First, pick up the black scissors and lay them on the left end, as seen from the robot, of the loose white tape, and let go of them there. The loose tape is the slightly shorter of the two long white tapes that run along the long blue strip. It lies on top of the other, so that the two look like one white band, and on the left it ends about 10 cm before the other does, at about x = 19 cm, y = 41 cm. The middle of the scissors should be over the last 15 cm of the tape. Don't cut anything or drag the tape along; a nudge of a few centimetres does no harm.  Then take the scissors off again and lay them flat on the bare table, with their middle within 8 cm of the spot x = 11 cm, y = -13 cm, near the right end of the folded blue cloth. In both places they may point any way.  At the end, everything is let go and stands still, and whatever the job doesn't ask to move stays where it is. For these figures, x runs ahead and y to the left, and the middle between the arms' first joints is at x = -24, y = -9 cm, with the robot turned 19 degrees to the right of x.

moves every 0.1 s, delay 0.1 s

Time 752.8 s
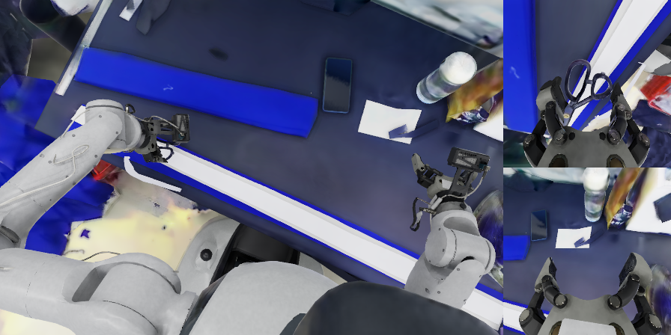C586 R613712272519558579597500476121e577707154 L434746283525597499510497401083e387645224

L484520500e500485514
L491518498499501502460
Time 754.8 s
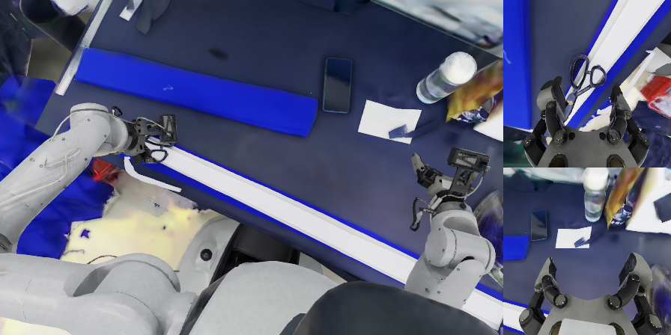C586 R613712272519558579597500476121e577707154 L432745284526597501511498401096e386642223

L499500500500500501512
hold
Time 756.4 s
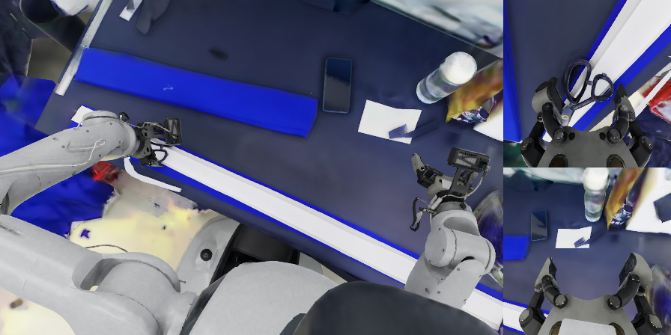C586 R613712272519558579597500476121e577707154 L433757284525597504514500401087e392631243

L499500499500500500460
L499501500500500500460
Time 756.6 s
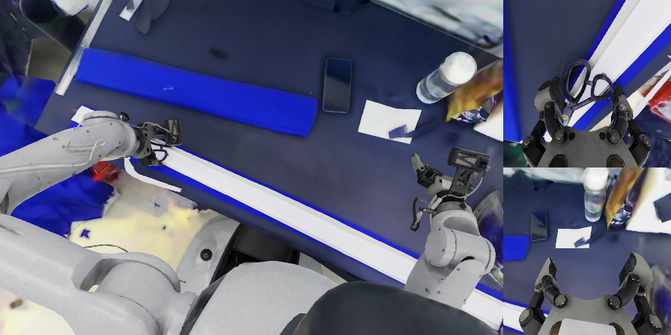C586 R613712272519558579597500476121e577707154 L433756284525597504514500401088e392631243

L500501500500500500460
hold
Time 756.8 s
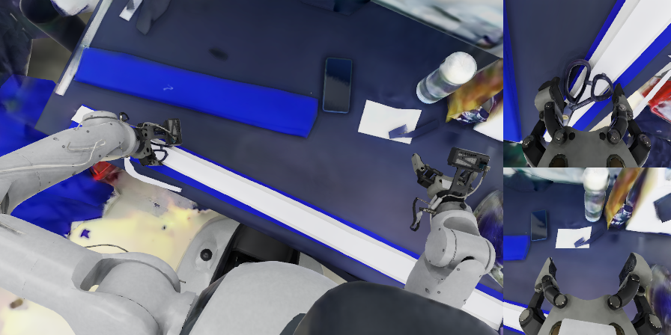C586 R613712272519558579597500476121e577707154 L433757284525597504514500401088e393631243

hold
hold
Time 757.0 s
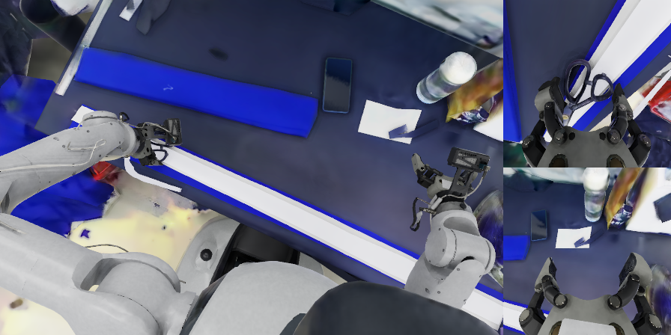C586 R613712272519558579597500476121e577707154 L433757284525597504514500401088e393631243

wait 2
L499494499
L499488499
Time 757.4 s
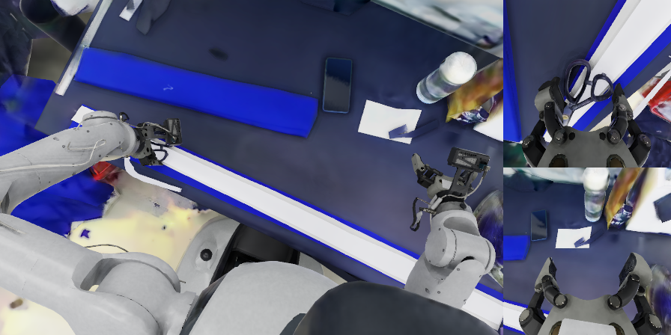C586 R613712272519558579597500476121e577707154 L431756282523597501512498401088e390634238

L503479507502498498490
L498473507
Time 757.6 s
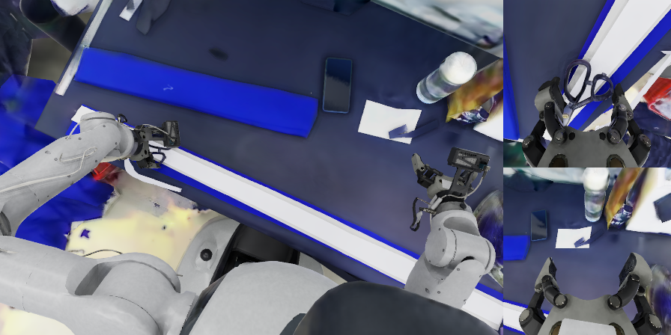C586 R613712272519558579597500476121e577707154 L432751283524597502513499401064e387640228

L494493502501500500460
L493512501501501500460
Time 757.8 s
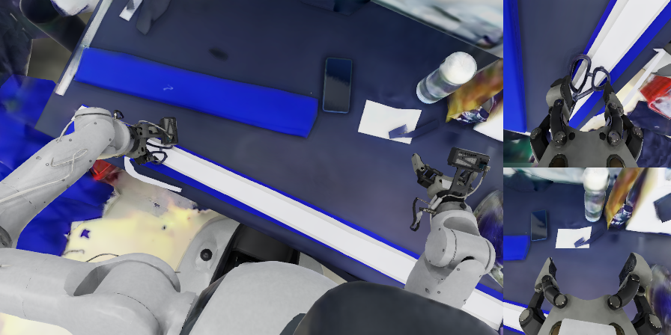C586 R613712272519558579597500476121e577707154 L431750284525597503513500401043e387641227

L494517498500501500460
L497513500500501501472
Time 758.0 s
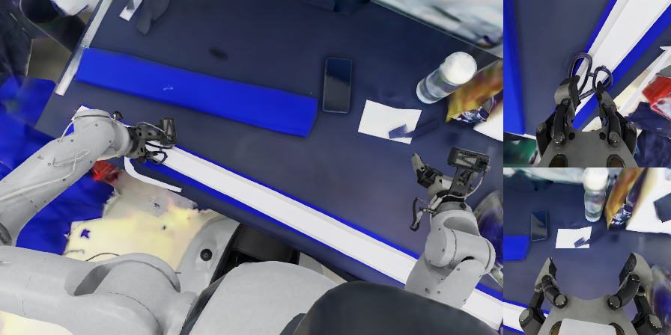C586 R613712272519558579597500476121e577707154 L430752283525597502511499401011e387640228

L500500500500500500489
L500500500500500500500
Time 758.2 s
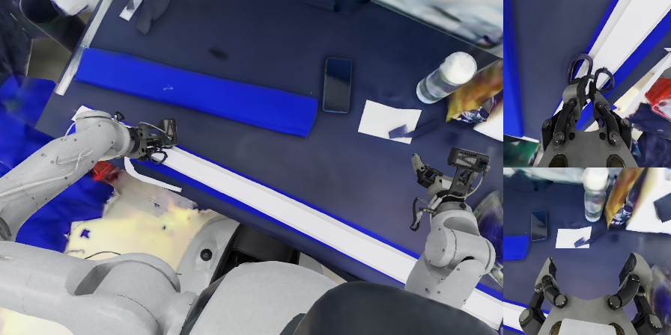C586 R613712272519558579597500476121e577707154 L430753282524597501511498401000e387640229

L504502506503498498500
L500503500
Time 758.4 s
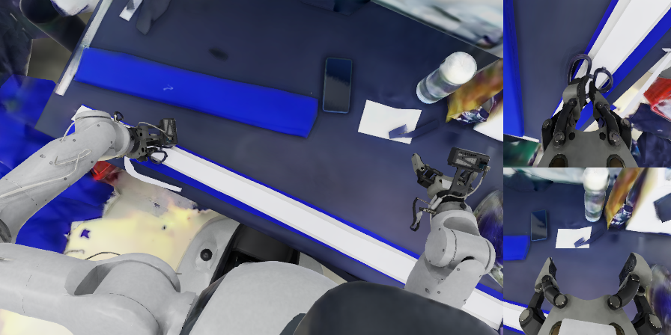C586 R613712272519558579597500476121e577707154 L431754283525597504513500401000e387640229

hold
hold
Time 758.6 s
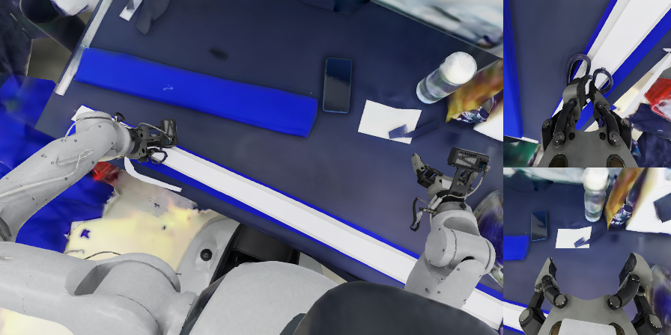C586 R613712272519558579597500476121e577707154 L431754283525597504513500401000e387640229

L499499502
L499491501500500500514
L500482501500500500508
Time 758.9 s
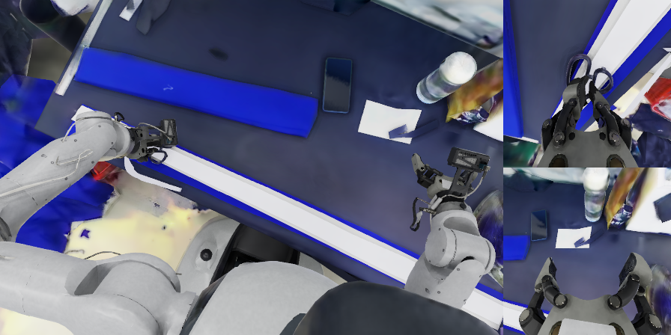C586 R613712272519558579597500476121e577707154 L430753283525597503512500401002e387640228

L503479500501500500540
L504479499501499499540
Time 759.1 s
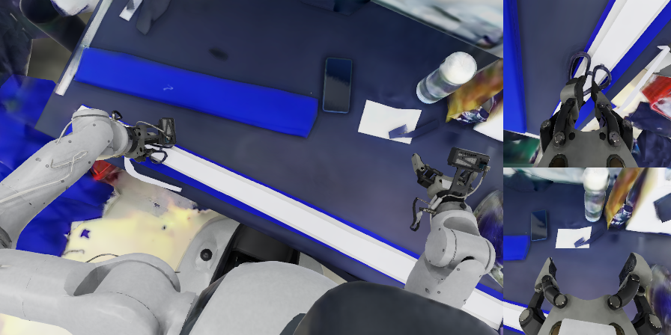C586 R613712272519558579597500476121e577707154 L431748283524597503512501401019e386642224

L503488499500499499540
L501496500500500500540e500496501
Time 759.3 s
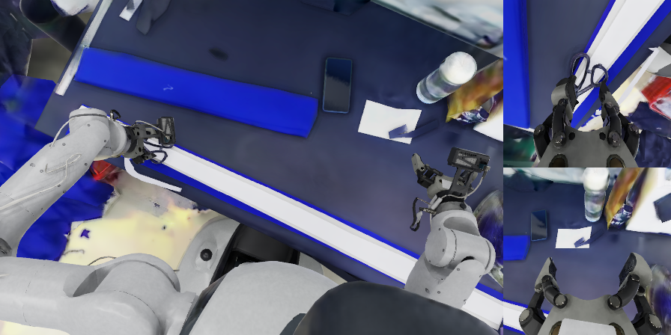C586 R613712272519558579597500476121e577707154 L431745283525597504513501401051e386642221

L501499500500500500540
L501499500500500500540
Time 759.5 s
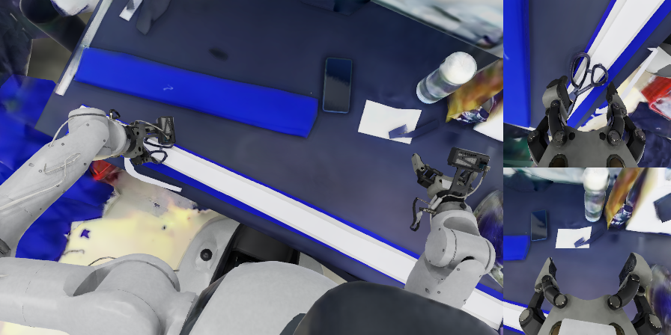C586 R613712272519558579597500476121e577707154 L431745283525597504513501401082e386642221

L501500499500500500526
L501500500500500500512
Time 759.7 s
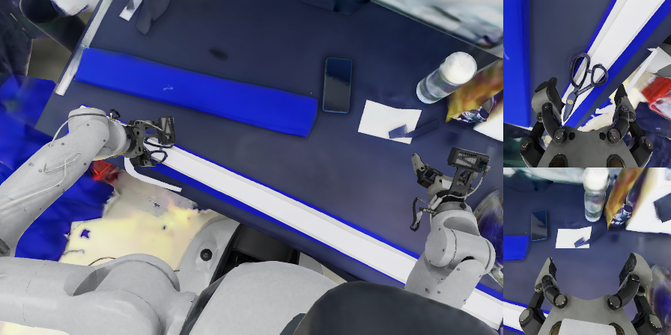C586 R613712272519558579597500476121e577707154 L431745283525597504513501401105e386641222

hold
hold
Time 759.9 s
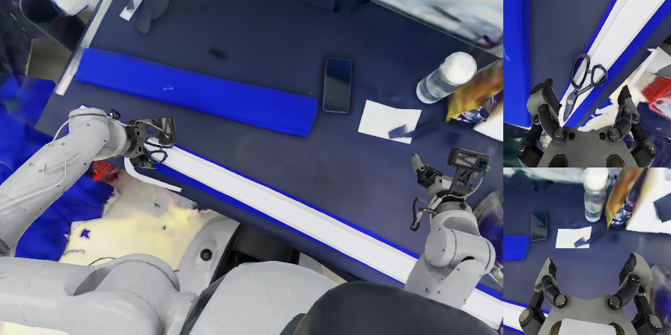C586 R613712272519558579597500476121e577707154 L431745283525597504513501401107e386641222

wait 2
L499507498
L499514497
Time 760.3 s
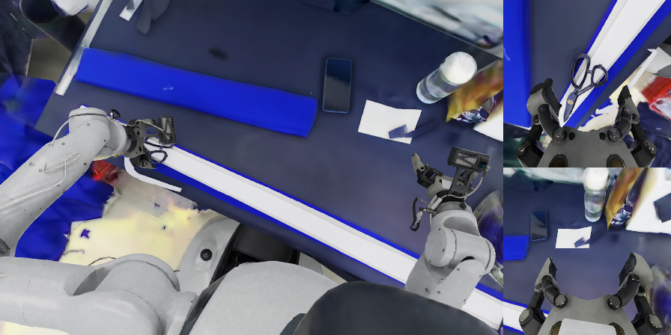C586 R613712272519558579597500476121e577707154 L432746283525597504513501401107e386641222

L498519497499501501500
L498521499e505488528
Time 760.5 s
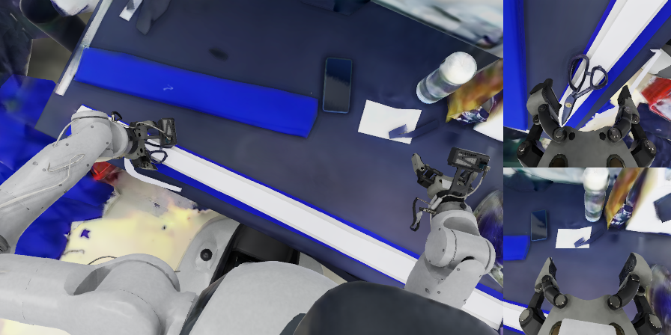C586 R613712272519558579597500476121e577707154 L432750283525597504513501401107e387640226

L498517499
L497514497
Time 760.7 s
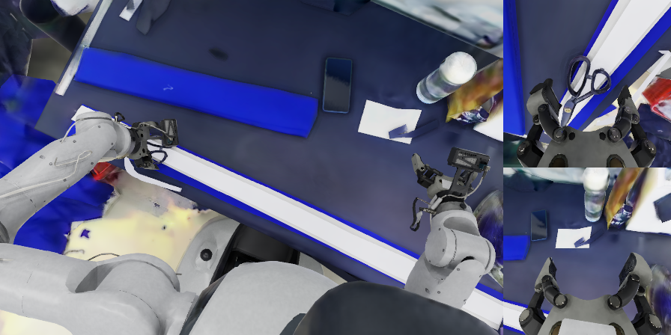C586 R613712272519558579597500476121e577707154 L431754283525597504512501401107e388638231

L499510498
L499507499
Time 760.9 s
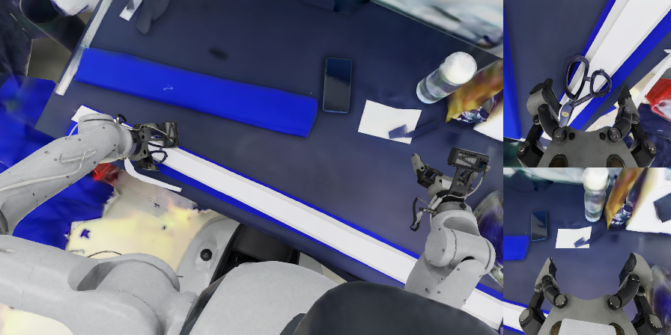C586 R613712272519558579597500476121e577707154 L431756282525597503512500401107e389636235

L499503500499500501460
L498501500499500501460
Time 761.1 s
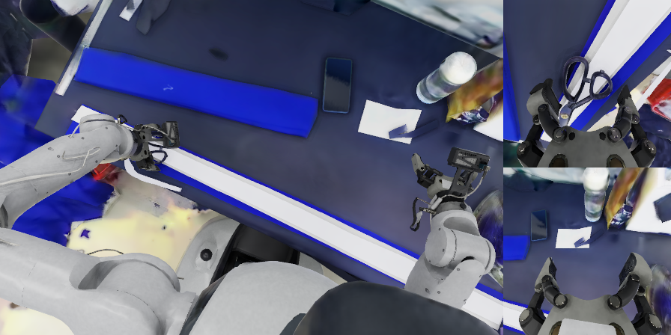C586 R613712272519558579597500476121e577707154 L431757282524597503513500401091e390634237

L499500501500500500460
L499500499500500500460
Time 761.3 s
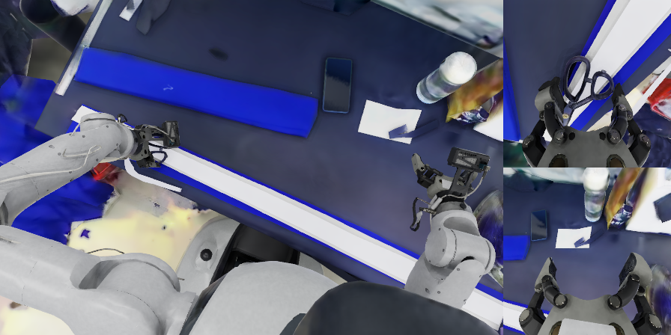C586 R613712272519558579597500476121e577707154 L431757283524597503513500401087e390634238

L499500499500500500460
L500500500500500500460
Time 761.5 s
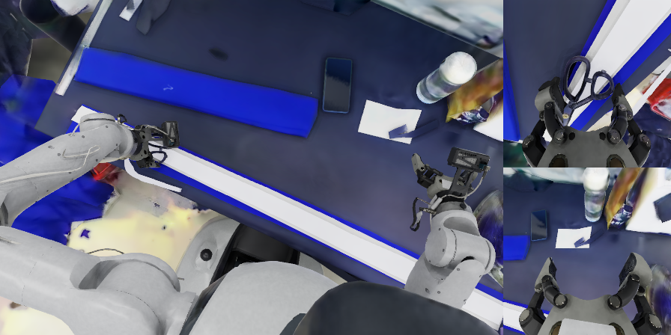C586 R613712272519558579597500476121e577707154 L431757282524597503513500401087e390634237

hold
hold
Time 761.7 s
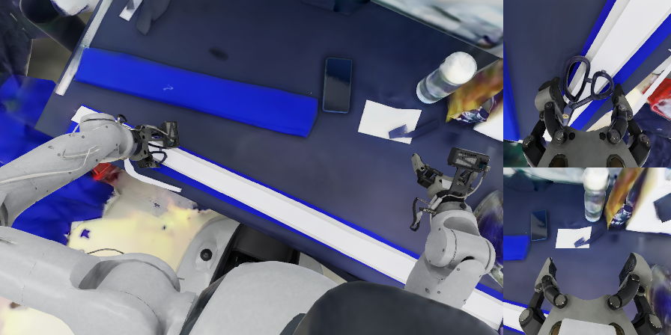C586 R613712272519558579597500476121e577707154 L431757282524597503512500401087e390634237

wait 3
L500498500
L500496500
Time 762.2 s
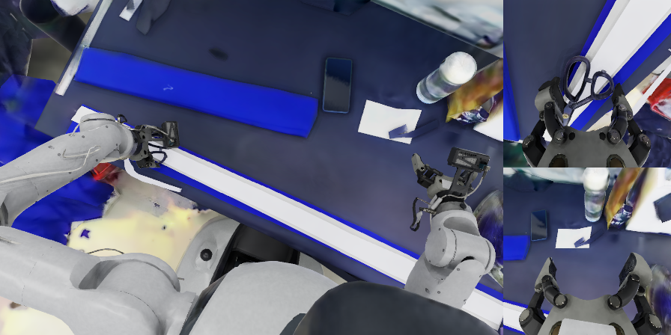C586 R613712272519558579597500476121e577707154 L431757282524597502512499401087e389635236

L501495501
L502493503
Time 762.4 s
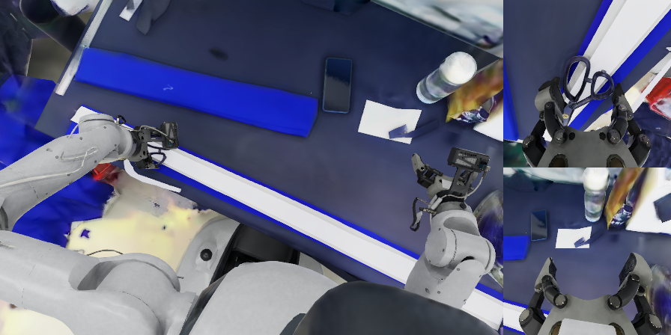C586 R613712272519558579597500476121e577707154 L430756282524597502513499401087e389636234

L502493503
L502495503
